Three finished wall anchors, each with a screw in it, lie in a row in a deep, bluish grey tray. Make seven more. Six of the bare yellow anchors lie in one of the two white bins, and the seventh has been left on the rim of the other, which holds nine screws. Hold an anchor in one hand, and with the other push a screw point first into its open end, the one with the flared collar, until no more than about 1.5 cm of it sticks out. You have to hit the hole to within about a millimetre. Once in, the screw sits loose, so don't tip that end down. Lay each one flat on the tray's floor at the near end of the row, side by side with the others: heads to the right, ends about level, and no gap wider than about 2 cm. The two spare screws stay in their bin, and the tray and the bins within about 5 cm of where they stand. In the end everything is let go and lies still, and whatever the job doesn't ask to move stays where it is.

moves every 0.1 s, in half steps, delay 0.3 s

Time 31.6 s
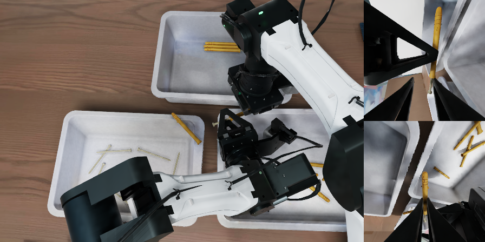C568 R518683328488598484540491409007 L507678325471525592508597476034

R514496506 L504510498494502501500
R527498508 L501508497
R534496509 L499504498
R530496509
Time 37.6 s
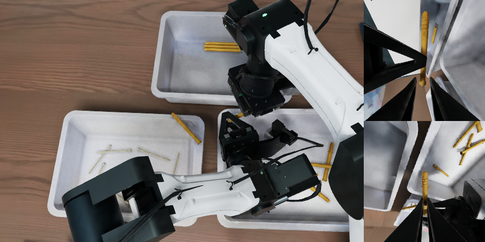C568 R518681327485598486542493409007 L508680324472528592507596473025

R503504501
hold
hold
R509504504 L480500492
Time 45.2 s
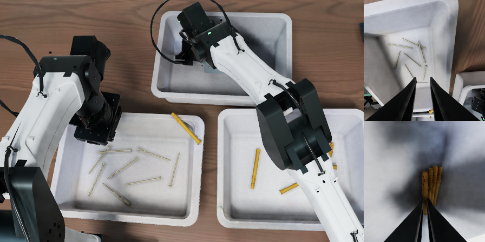C568 R511716384521584550508448585007 L446688319500600498521502598025

R500498496
R500498496
R500500496
R500498496
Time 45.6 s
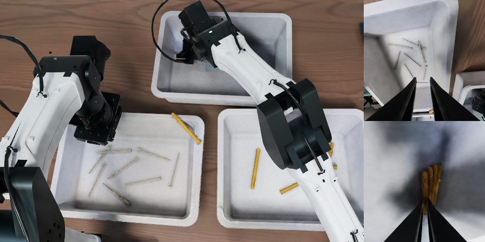C568 R511716385522584550508448585007 L446688319500600498521502598025

R500498496
hold
hold
hold
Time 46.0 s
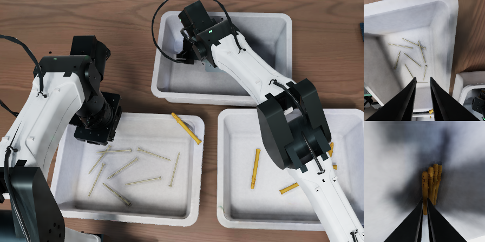C568 R512716385522584549507448585007 L446688319500600498521502598025

R499500498498498501514 L500500500504498503500
R499500498498498501507 L498500501506494503500
L499514503514484509500
R498504496 L497526506521476514500
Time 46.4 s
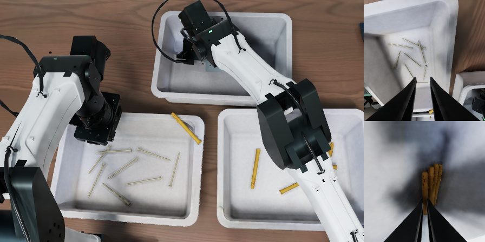C568 R512715385522584549507448585012 L446688319500600498521502598025

R497480499502500504500 L496552500522470520500
R495456503506500503500 L492570498521466523500
R496452505506500503500 L488560495515470519500
R493424504510502506500 L485550492510474519500
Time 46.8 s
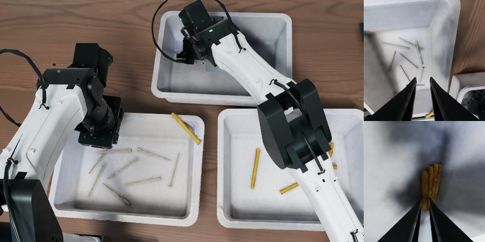C568 R512715385522584549506448585014 L447692320497599510513491599025

R489394506515502510500 L487542500512476519500
R481374490514508513500 L488528499507484514500
R473360474511514517500 L489516497501488511500
R470368473511516517500 L491508500500494509500
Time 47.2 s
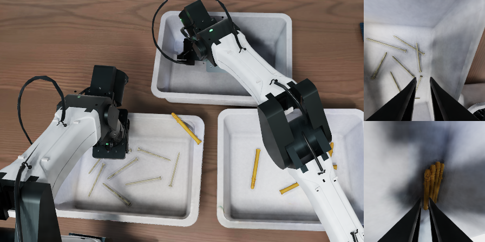C568 R512714383522585547506450587014 L447702320488598518502482598025

R459374470516518521500 L494506501499496507500
R456380460514518522500 L494508501499498507500
R459378452512518523500 L495508503499498507500
R465392469516514521500 L496508500498500505500
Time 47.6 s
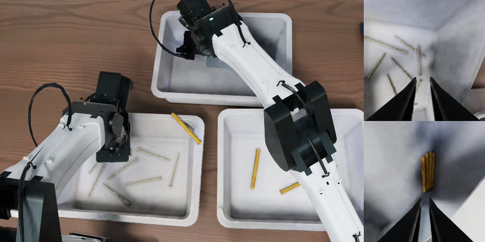C568 R512702378524587544513453587014 L446703319485597518497481598025

R464392467516516526507 L497506499
R467396454511518526507
R465398439507518526500
R468414452508516523500
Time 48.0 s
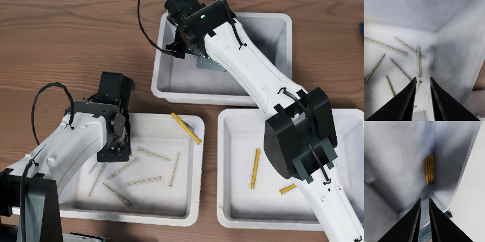C568 R508691371521588543521453585017 L446704319483597518497481598025

R465430442501520524505
R465444430493524526505
R463444429495526530500
R453440428495530534500
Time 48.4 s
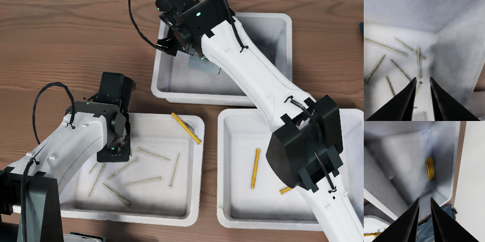C568 R505683362518590540531456585023 L445704319482597518497481598025

R456442417490532532500
R463454429490528528500
R457460432490532528505
R458460425486534530505
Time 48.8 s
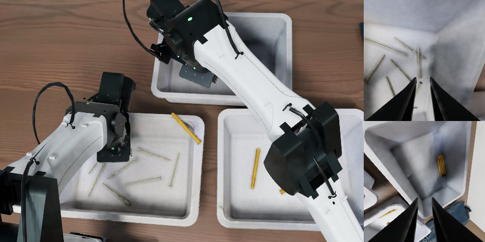C568 R501680350515595528545468584025 L445704319482597518497481598025

R463456438492530527500
R461456430489530526500
R466462419480532522500
R470470430483528518500
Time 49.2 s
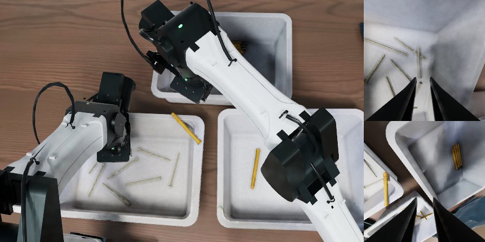C568 R496680340510598517558481579029 L445704319482597518497481598025

R466484441485526515500
R471494450487524514500
R476500451487520509500
R482500457488516507500
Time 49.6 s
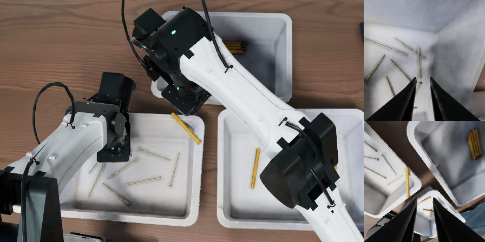C568 R493679330506600505569492572029 L445704319482597518497481598025

R482496471494512506500
R487500480497508504500
R490504485498504501500
R492504489498502501500
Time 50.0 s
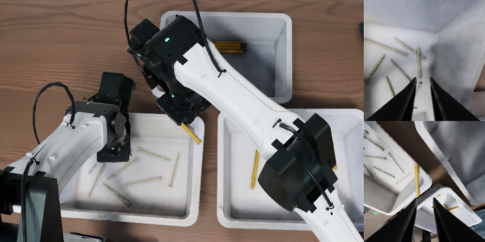C568 R491682325505600496575499566029 L445704319482597518497481598025

R488504490498502501500
R490510490
R489512492499502498500
R491514491
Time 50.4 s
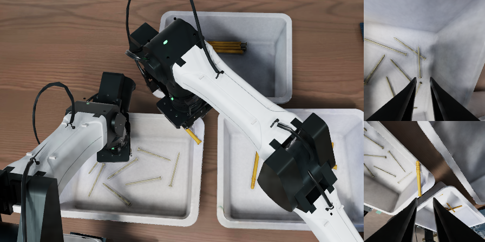C568 R491683323506600494576500565029 L445704319482597518497481598025

R490512494
R490512494
R492512493
R492512493
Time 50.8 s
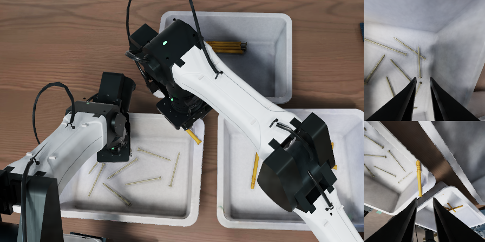C568 R491684323506600493576500565029 L445704319482597518497481598025

R490510494
R490508494
R491508496
R496508497
R500506500
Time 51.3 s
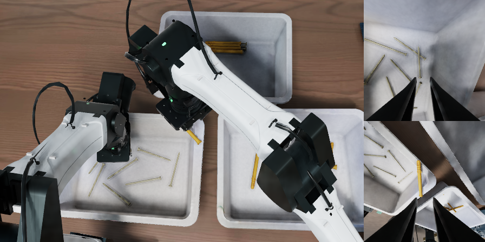C568 R491684322506600493576500565029 L445704319482597518497481598025

R503504501
hold
hold
hold
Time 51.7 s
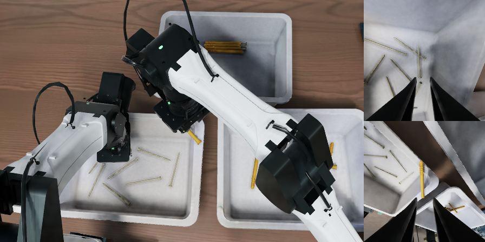C568 R490685322506600493576500565029 L445704319482597518497481598025

hold
R497506499 L502508499
R495514496 L504514498500498500500
R494526494 L503530494
R494528489 L502540487496496502500
R495514491 L500536482494496501500
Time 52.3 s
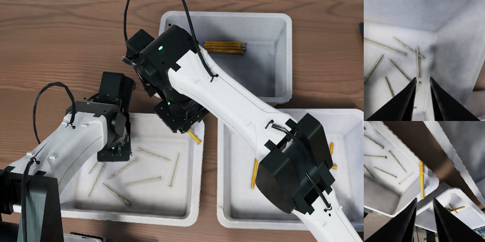C568 R490687322506600493576500565029 L446704320483597519498480598025

R498504492 L496530484495496503500
R496500497 L494526489
R499498498 L494526489
R499494498 L494526485
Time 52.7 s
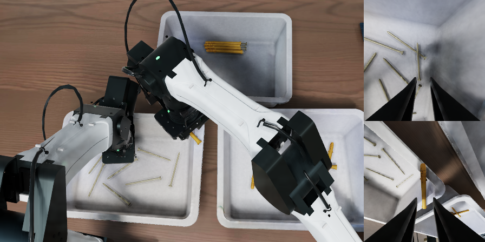C568 R489694321508599492576499565029 L447709320483597519497480598025

R499496498 L493518488
L493518488
R499498498 L494520489
R499500498 L493522488
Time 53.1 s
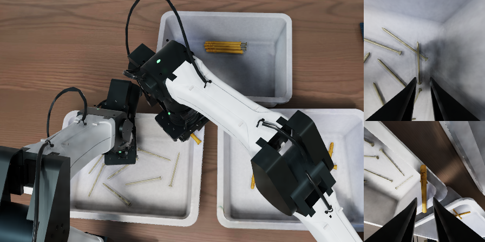C568 R489695321507599492576499565029 L447713320483597519496480598025

L493516486
L493510486
L493506488
L494506489
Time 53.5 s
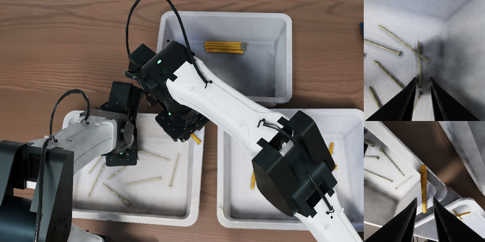C568 R489695321507600493576499565029 L447715320483597519496481598025

L493506490
L493506490
L494506489
L494506489
R499500498500498500471 L494506489498498501475
R499500498500498500471 L494506489498498501475
R495500496497500504491 L494504494498500501493
R497500495496500502495 L494502494
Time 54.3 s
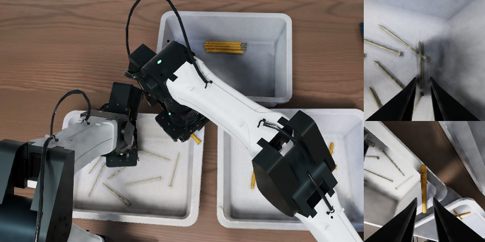C568 R490695321508600494576498565010 L447715319482597518496481598008

R497480495501500506494 L497492499503500501500
R495462496505498509494 L497480504506500499500
R497440495507500512494 L500466509512500498499
R498418496510502515494 L502452517517502498499
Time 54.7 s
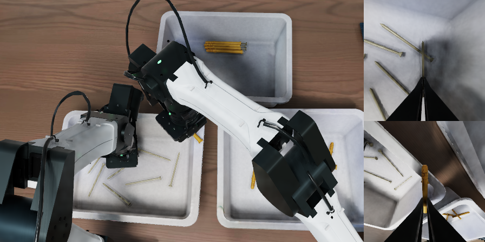C568 R490695321508600494576498565007 L447715319482597519496480598002

R508416502509512513494 L509428520519512497499
R515422508510524510494 L512414514516522496499
R524442510506532506494 L519402515517532498499
R528454515506538506494 L527392524519538497499
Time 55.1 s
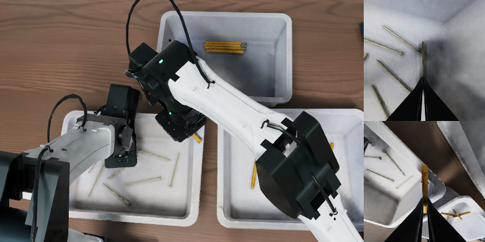C568 R489691321504600495577500564007 L447711319483596523496476597002

R533456516505540504494 L530388531520540496499
R541458517505546504494 L536384533522546495499
R541458517505548504494 L537384528522550495499
R534458513505540504494 L534406525519544497499
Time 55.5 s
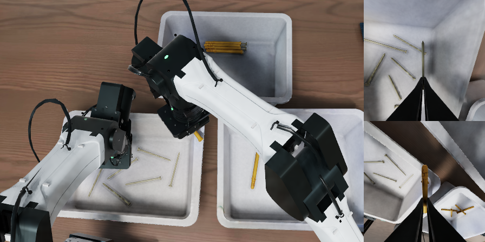C568 R492689321504600495586500552007 L448699318487595529509472596002

R535460515505544504494 L535428524520546499499
R539460513505548504494 L537446519518550500499
R545460517504554503494 L540454515519556501499
R549460519505558502494 L541462512522560502499
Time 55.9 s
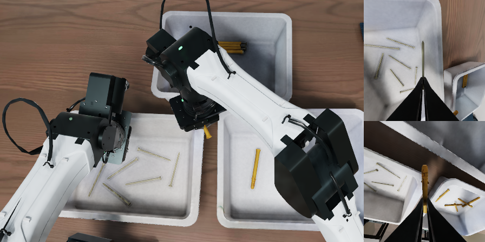C568 R497688323504600493594499533007 L451688319494593536527467591002

R546460519506560503494 L541470510521560505499
R547462516505560502494 L539482502516560509499
R546462519505560502494 L539484502515560512499
R545462521505560502494 L539484502516560514499
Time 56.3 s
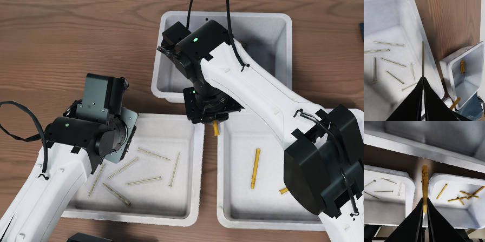C568 R504688325504599490600497507007 L456684321502590544548461578002

R546464519505560502494 L538482500516558514499
R548464518505560502494 L538482500517558516499
R547462516505558502494 L537482501517556518499
R546462519505558502494 L537482501517556520499
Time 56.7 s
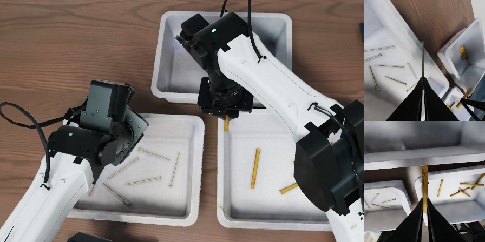C568 R510688327503599489597494478007 L460684320508588547569461561002

R546464519505560502494 L535482502518554522499
R547464516504560500494 L533482503518554522499
R547464516504560500494 L530482502518552525499
R547464516504560500494 L529480503519550526499
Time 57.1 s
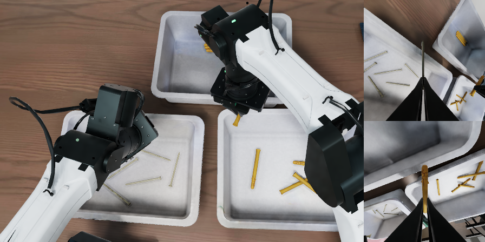C568 R517688330501599487587492452007 L465684320513586549586466539002

R548464518506560499494 L529480503520548530499
R548464518506558499494 L526482507520546533499
R544464515506554499494 L523482506521542534499
R541466512506550499494 L523484508520540537499
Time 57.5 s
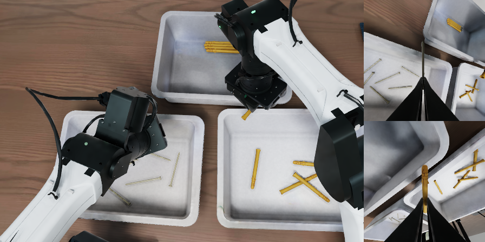C568 R523688332499599485570490429007 L470684319515585550596475514002

R530466509506538499494 L523486508520540537499
R522466507507526501494 L521486509521538539499
R514466506507516501494 L522482511522536541499
R512466505508510502494 L521482509520534542499
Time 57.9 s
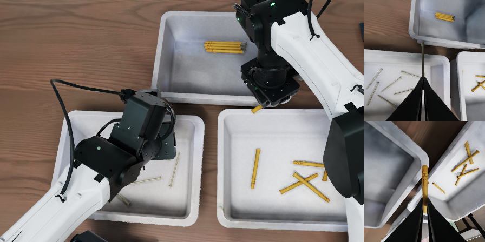C568 R529688334497599485550488414007 L475684318513584552599490491002

R511466503508506502494 L520480512522532542499
R511466503508504502494 L522474516524530541499
R511466503509504500494 L525472516524528541499
R512466505509504500494 L525470518525528543499
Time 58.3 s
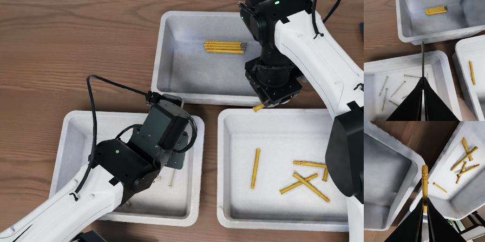C568 R529688334497599485546488412007 L479685317506583556595511472002

R511470503507504501494 L527464522527526542499
R509480504 L531458524529524541499
R505492502 L532456526530522540499
R502496504 L534454525530522540499
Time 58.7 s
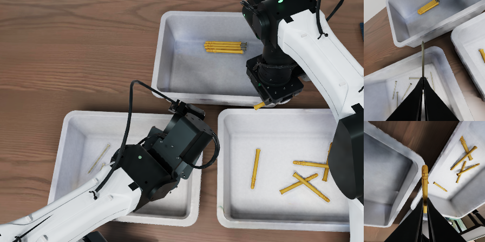C568 R530684335495599488545491411007 L482687316497579561584535459002

R500496504 L533454523530520540499
R500496504 L535454522530518540499
R500498504 L536454522531516542499
L536456522533514541499
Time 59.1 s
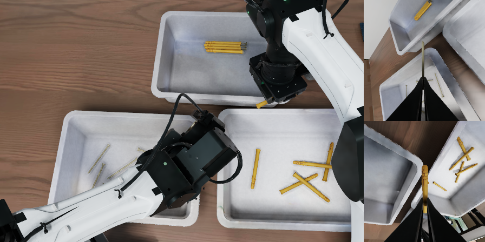C568 R531684334495599487544491411007 L485687316488572569567557452002

L535456520533514541499
L534456518533512541499
L539454518533510541499
L541454517534510543499
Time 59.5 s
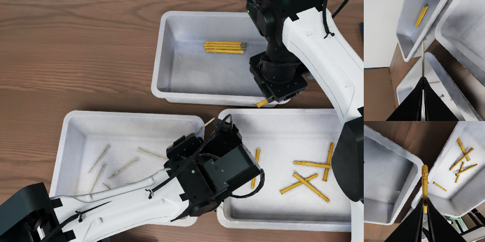C568 R531683335496599488544491411007 L489687316480560577546576453002

L541456517533508541499
L543458518533506541499
L550458521527504529499
L552460525522504516499
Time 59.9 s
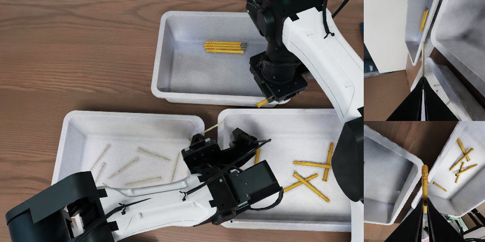C568 R531683335496599488544491411007 L494686317473544585522589461002

L549460524516502505499
L543466520514502504499
L539470518510502502499
L534474513508502502499
